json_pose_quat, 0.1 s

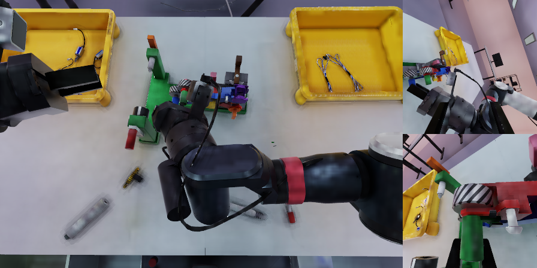R 355 68 116, 77 30 -56, -6 -84 -54, 16. L 309 158 323, 37 -90 -22, -31 -34 89, 45. Camera 143 3 602, 29 0 -96, 1 -100 0
{"right": {"position": [0.355, 0.068, 0.116], "rotation": [0.241, -0.871, 0.147, -0.401], "gripper": 0.016}, "left": {"position": [0.309, 0.158, 0.323], "rotation": [0.574, 0.780, -0.015, 0.250], "gripper": 0.045}}

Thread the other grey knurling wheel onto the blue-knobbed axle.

{"right": {"position": [0.354, 0.065, 0.115], "rotation": [0.241, -0.871, 0.148, -0.401], "gripper": 0.000}}
